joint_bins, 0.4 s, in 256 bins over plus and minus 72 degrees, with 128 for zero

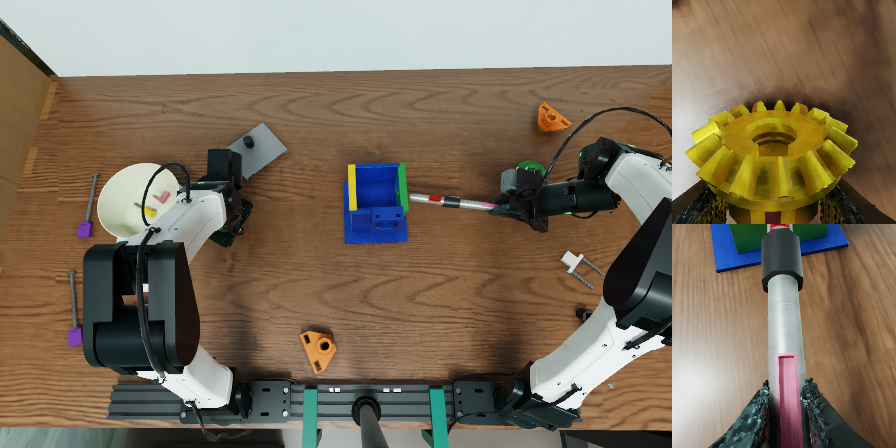R joints -20 119 80 -65 -50 -108, 358 -249 87, 14 77 -62, 99 -17 1, 16. L joints 0 106 60 -33 -16 -60, 348 303 25, 17 29 -94, 89 -46 2, 34. Camera 68 33 799, 34 4 -94, 0 -100 -4

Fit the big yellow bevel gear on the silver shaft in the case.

128 128 128 128 128 128 0 123 118 138 108 128 140 0
